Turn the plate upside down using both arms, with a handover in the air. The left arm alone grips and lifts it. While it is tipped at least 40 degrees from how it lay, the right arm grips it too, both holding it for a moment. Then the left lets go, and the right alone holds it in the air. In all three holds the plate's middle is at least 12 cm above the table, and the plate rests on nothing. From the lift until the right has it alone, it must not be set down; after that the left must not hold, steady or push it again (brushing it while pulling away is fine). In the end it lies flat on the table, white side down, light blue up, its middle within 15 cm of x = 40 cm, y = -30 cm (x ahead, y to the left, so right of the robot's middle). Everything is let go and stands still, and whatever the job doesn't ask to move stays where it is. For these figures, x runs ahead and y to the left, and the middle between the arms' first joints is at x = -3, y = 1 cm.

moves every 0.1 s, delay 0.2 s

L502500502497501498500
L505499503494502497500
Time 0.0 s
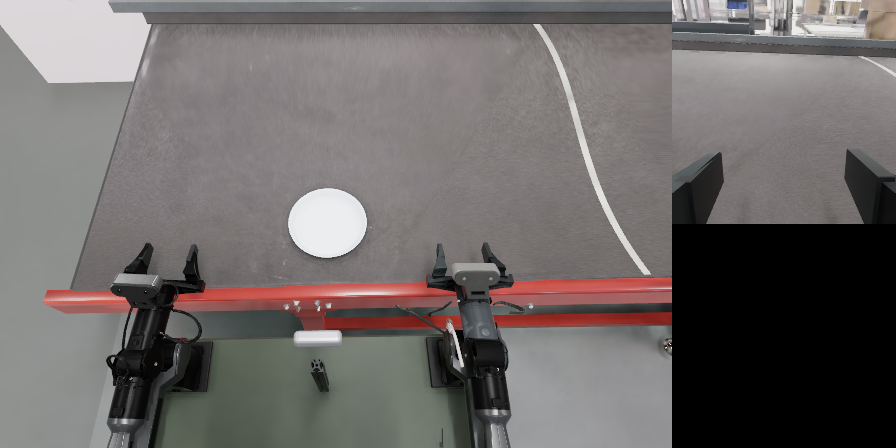C563 R565694342502519598400504502086 L416687340504504600400496505086

L512498508486505492495
L519492513480508487495
L528489519474509482492
L535491523469510480494
L542496526466509480492
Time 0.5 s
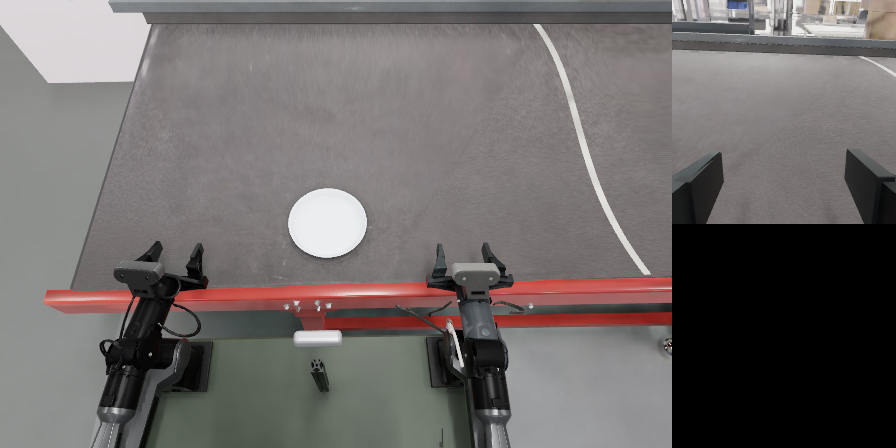C563 R565694342502519598400504502086 L421690343513527596401507511079

L547500528464508481495
L552507528462507482492
L555512527462507484494
L560519523461506486492
L565523519460505487494
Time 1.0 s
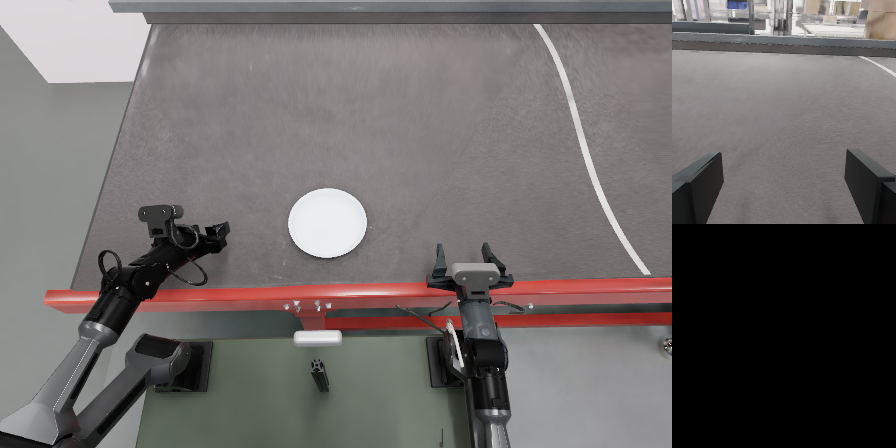C563 R565694342502519598400504502086 L438694355532567567407536509067

L564528512460504489493
L562528506462504490495
L554524499468503492495
L547517494473503493500
L534506490481502494500
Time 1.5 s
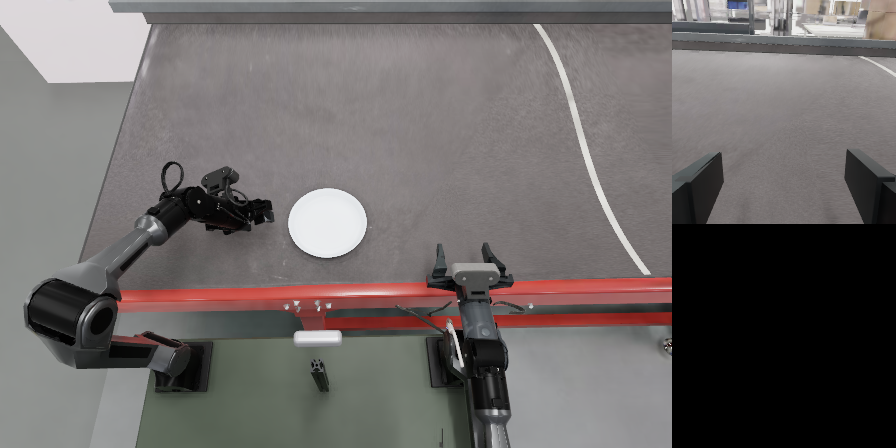C563 R565694342502519598400504502086 L461711364542588523411545490056

L525497487486502495500
L517489486492502495500
L512484486495502495500
L510481487496502495500
L509481487496502495500
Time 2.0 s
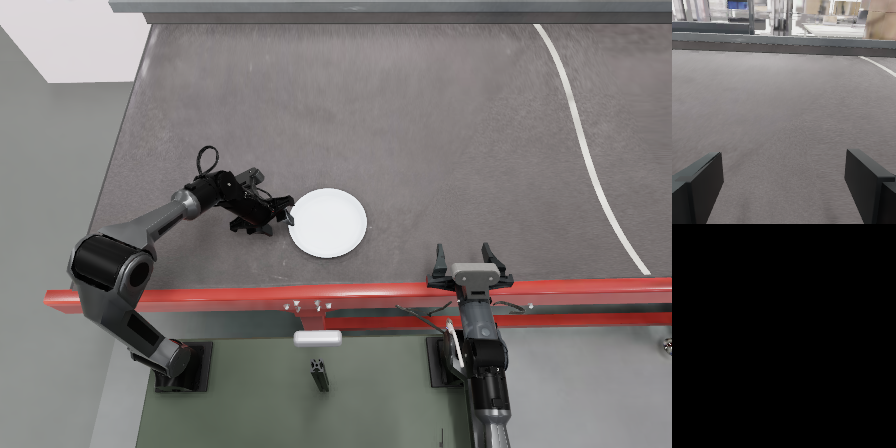C563 R565694342502519598400504502086 L468718364542590510412543483055

L509481487496502495500
L509481486496502495500
L507483488497502496500
L504487490498502498500
L502493494
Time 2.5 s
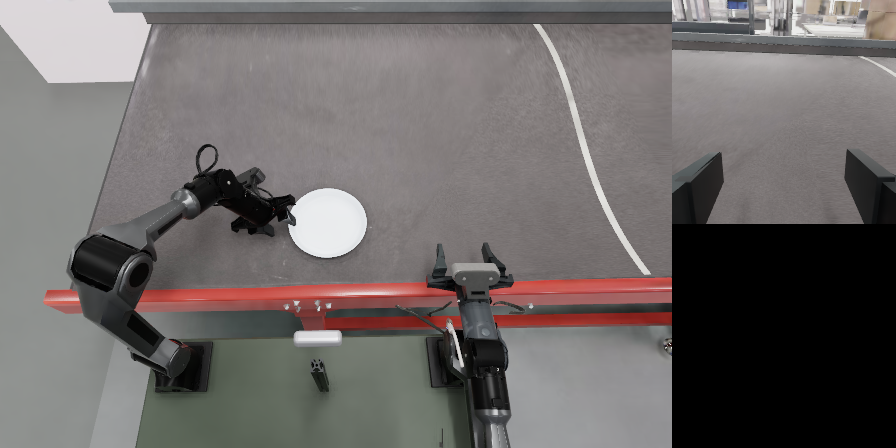C563 R565694342502519598400504502086 L470715362545589507413546482055

L501497497
hold
hold
hold
L502505500
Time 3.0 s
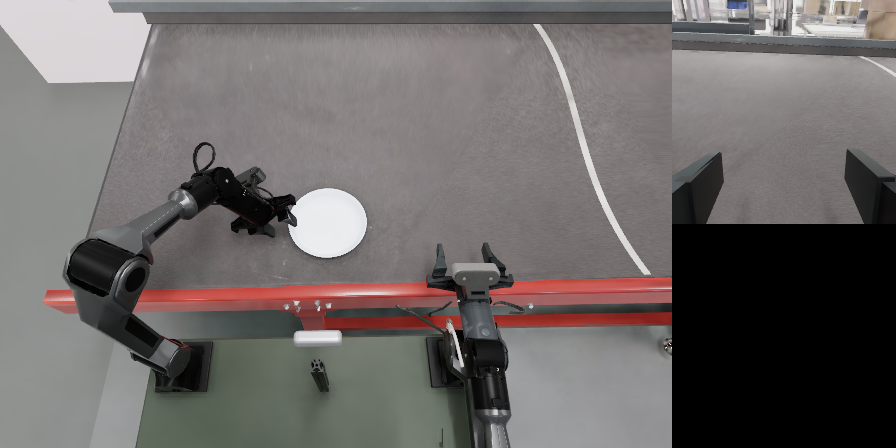C563 R565694342502519598400504502086 L470713361546589506413546483055

L505510501
L508516502
L509522503
L507524503500500500485
L506523503501500500485
L503519503501500501477
L501516502501500501484
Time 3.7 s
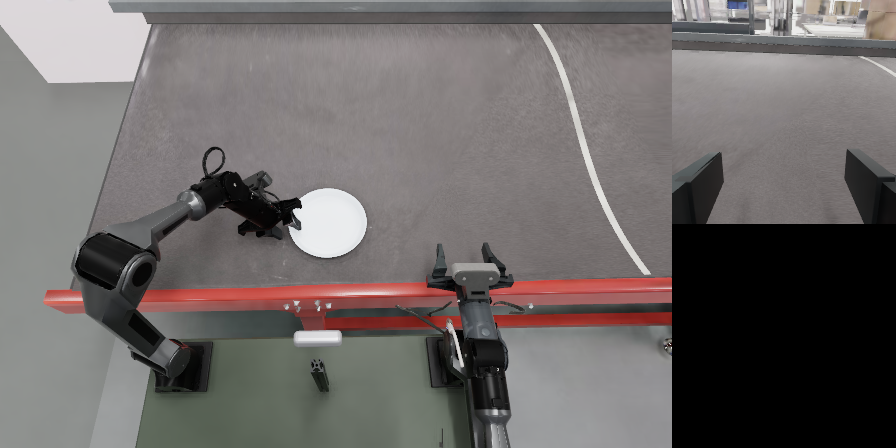C563 R565694342502519598400504502086 L474719361547588505413547483041

L499511501501500501482
L499509501500500501488
L499507501500500501494
L499506501
L499505501
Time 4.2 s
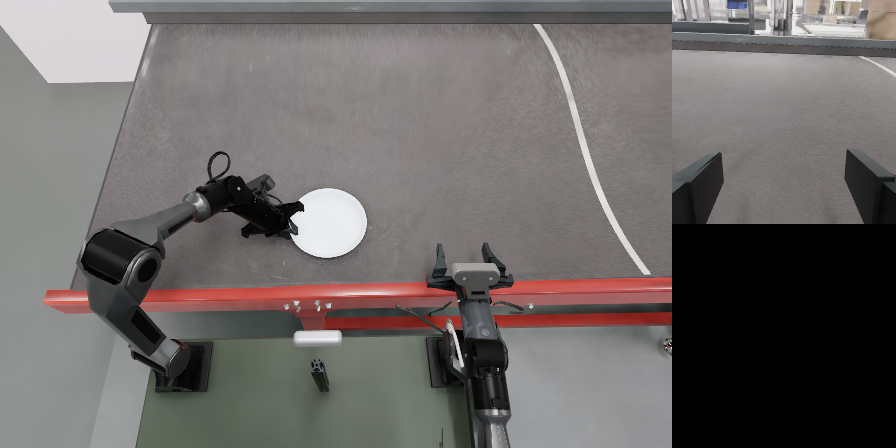C563 R565694342502519598400504502086 L474721362547588506413547483015

L499505501
L499505501501500501485
L499505501501500501485
L497505499500500501493
L496506497500501502493
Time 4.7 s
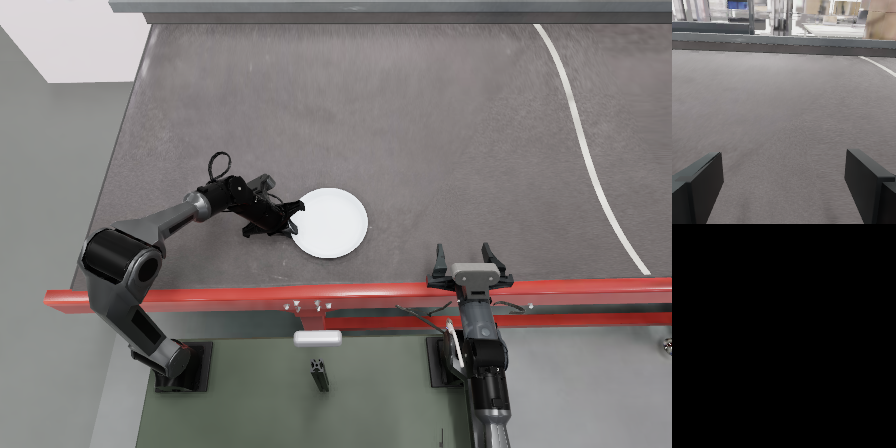C563 R565694342502519598400504502086 L475721363547588507414548482007

L496506497500501502493
L497505497
L497505497
L497505497
L497505497
L497505497
L497505497
L497505497
L497505497
L498497499
L500488501501503502494
L499473508506507502494
L497458514511512502494
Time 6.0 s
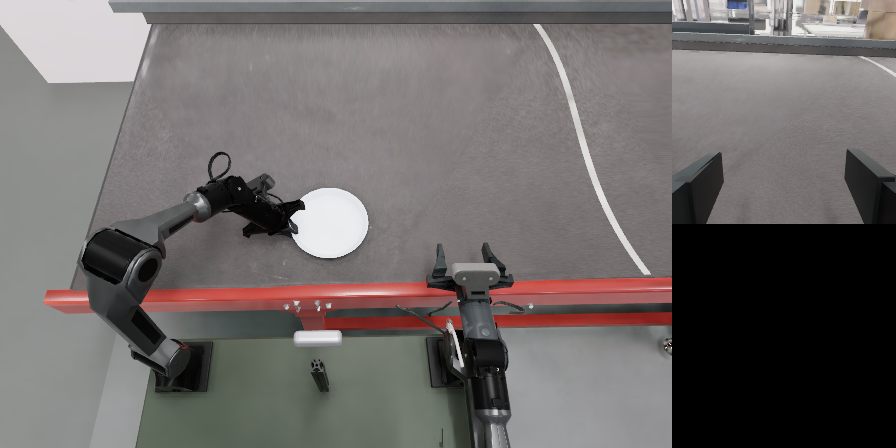C563 R565694342502519598400504502086 L475721363547588508414548481007

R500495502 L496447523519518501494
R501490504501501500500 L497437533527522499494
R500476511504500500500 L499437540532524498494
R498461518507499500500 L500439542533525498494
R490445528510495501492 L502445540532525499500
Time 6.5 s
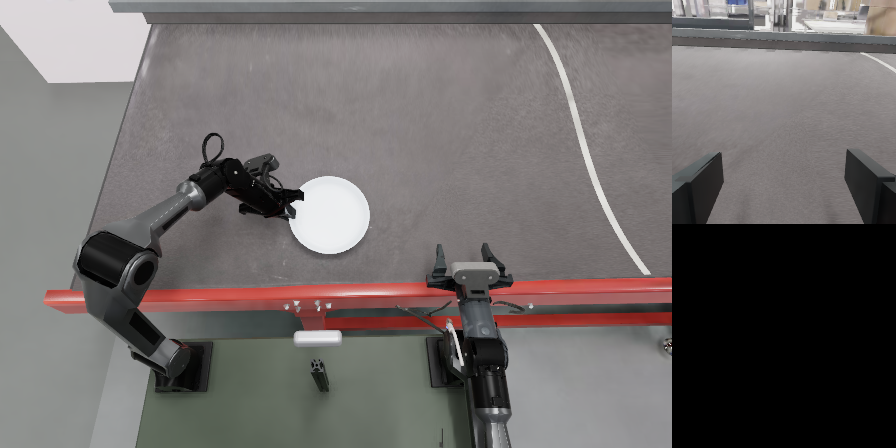C563 R565694343503522598400504502086 L474704374548586518413544522000

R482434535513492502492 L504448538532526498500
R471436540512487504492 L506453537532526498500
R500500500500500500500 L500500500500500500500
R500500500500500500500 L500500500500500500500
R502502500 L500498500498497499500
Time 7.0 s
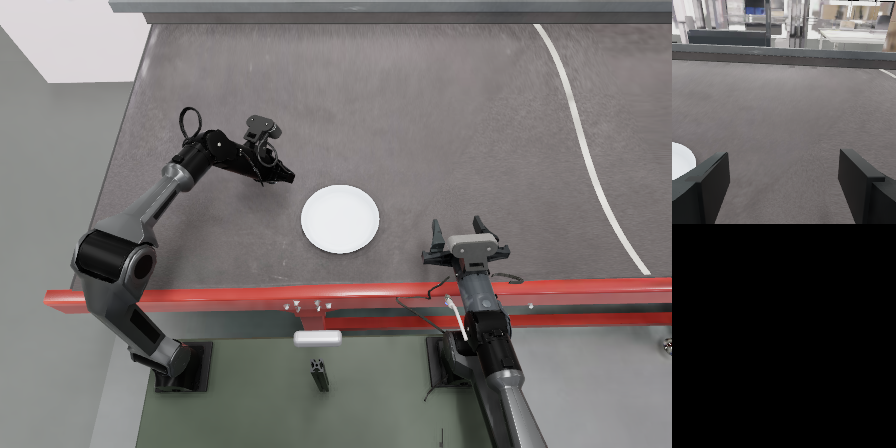C563 R560686351495519598400501494075 L474696384554580526424532557000

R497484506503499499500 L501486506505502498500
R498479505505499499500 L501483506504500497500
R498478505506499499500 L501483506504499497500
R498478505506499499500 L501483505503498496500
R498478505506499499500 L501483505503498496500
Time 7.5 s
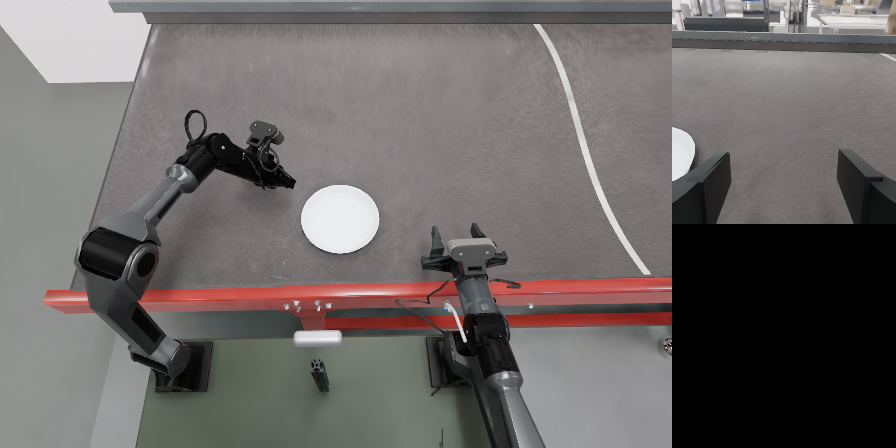C563 R561689350495523597400501495075 L474698383552582524424532557000

R499481504505500500500 L501485504503498497500
R500488503503500500500 L501487503502498498500
R500495501 L501491501
L501496500
hold
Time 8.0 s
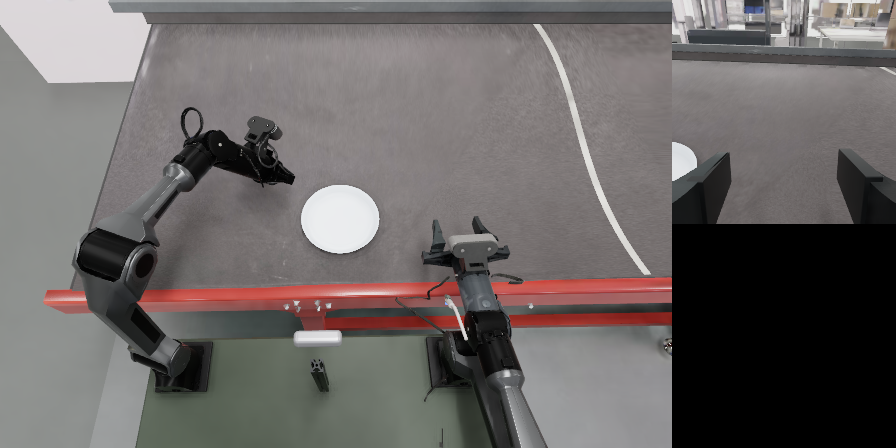C563 R560684352495518598400502494075 L474694385554580527424532557000

hold
hold
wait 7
L500504497498498500514
L501507494495495499507
L503515487488489499512
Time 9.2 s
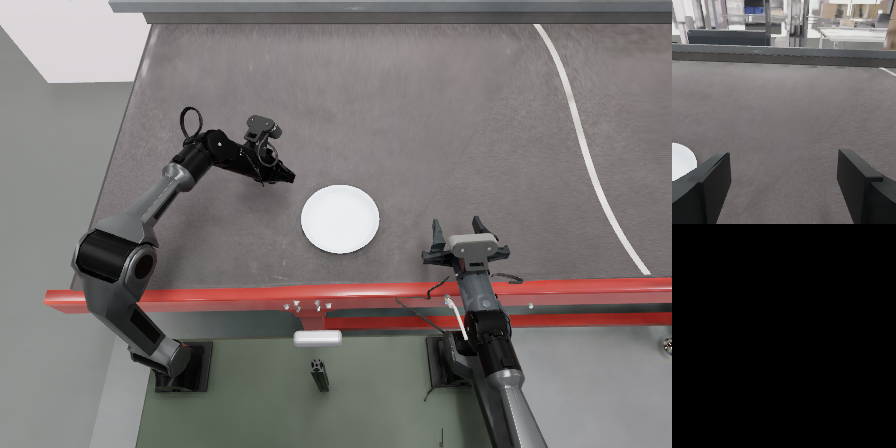C563 R560684352495518598400502494075 L475694384554580527424533556004

L505521482483483499508
L505527476478479499519
L505530474476477499514
L505531473476476499520
L505531473476476500514
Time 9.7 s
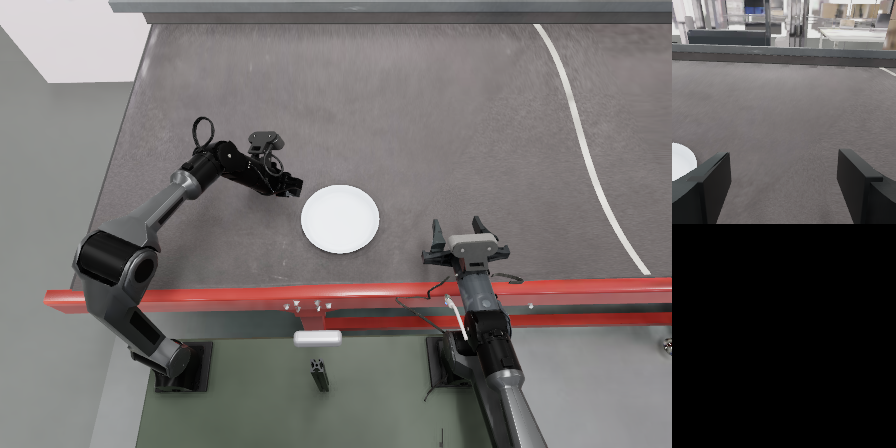C563 R560684352495518598400502494075 L477702375550584519415545527028

L504528477479479500515
L503525480481482500510
L501521486486488501507
L501518490489492501500
L501513493493496501500
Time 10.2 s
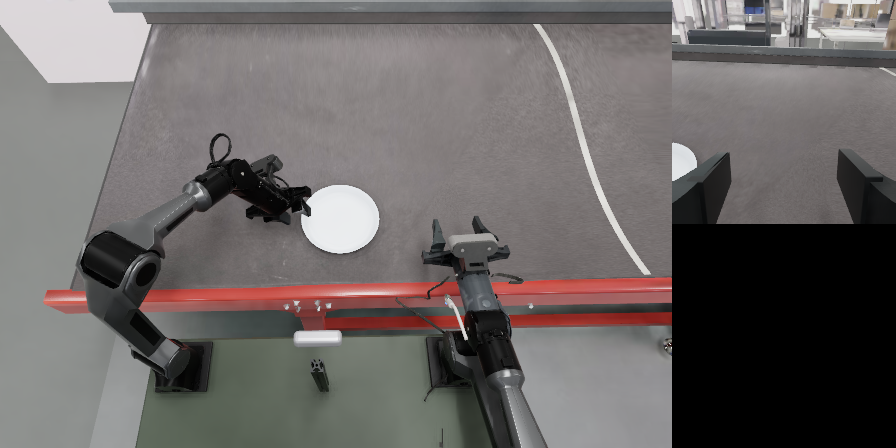C563 R560684352495518598400502494075 L479710366547588510413548490052

L500510495495498501500
L499509497497499501500
L499509497497500501500
L499508497
L499508497
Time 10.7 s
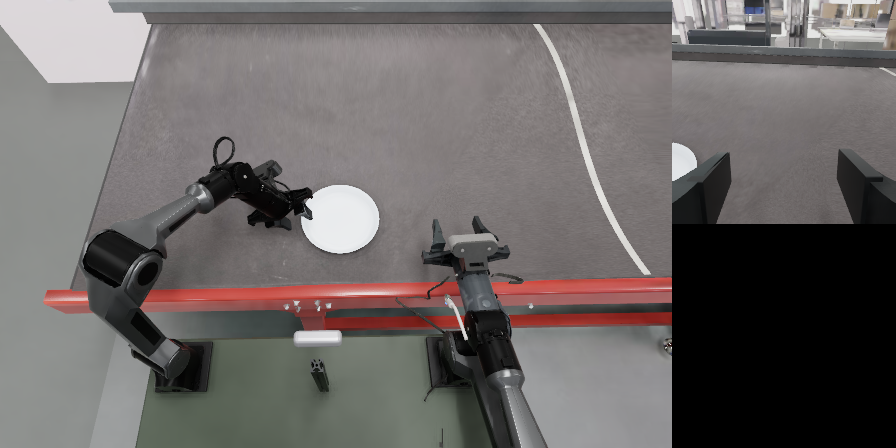C563 R560684352495518598400502494075 L480712365547588508414548484053

L499507498
L499505498
L499503498
L499501498
hold
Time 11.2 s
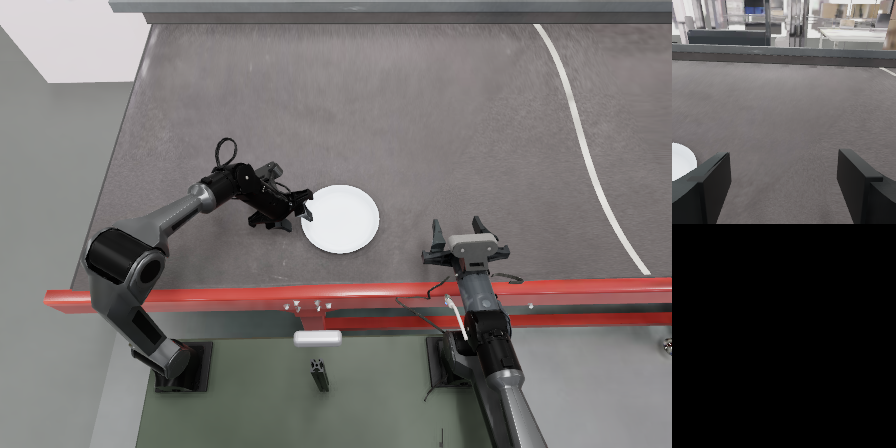C563 R560684352495518598400502494075 L480714365546588507413547483053

hold
L502505499
L504510500
L507515502
L511518503
L511517504502500500487
L509515504502499500487
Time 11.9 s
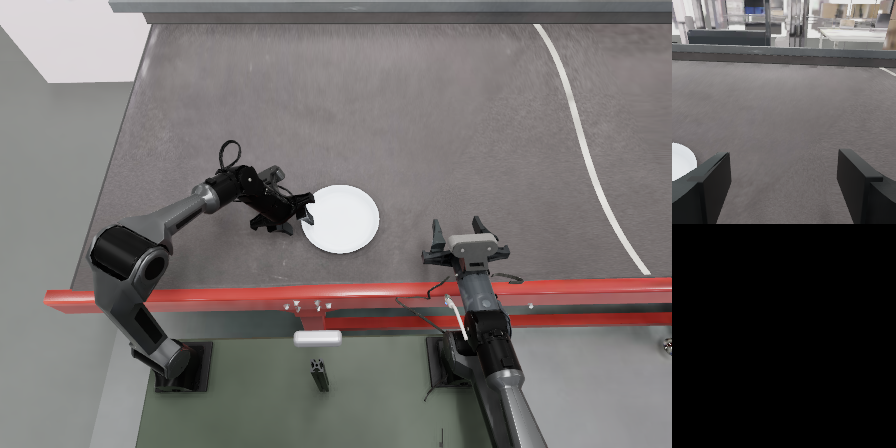C563 R560684352495518598400502494075 L481719364546589504413546483050

L506511504502499500479
L504512502502500500484
L502510501501500500481
L501508500501500501488
L500507500500500501495
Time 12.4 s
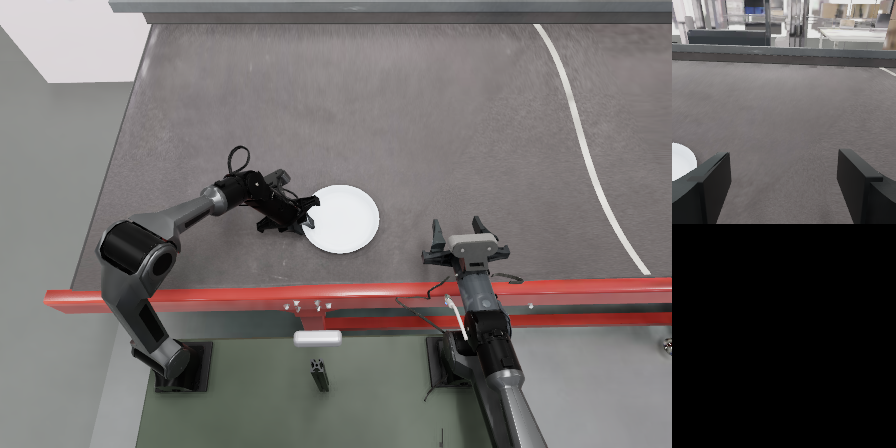C563 R560684352495518598400502494075 L483721365547588507414547483019

L500506500
L500506500
L500506500
L500505500500500501485
L500505500500500501485
L501504500500500501493
